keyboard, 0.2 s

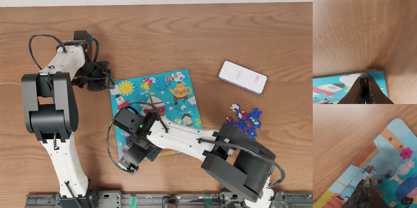R -61 862 135, -17 98 -11, -80 -7 60, 0. L -179 870 373, 36 93 -2, 7 0 100, 0. Camera 890, -1 95 33, 100 2 0

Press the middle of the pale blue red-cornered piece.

R> d3 f7 s2 k1 l1
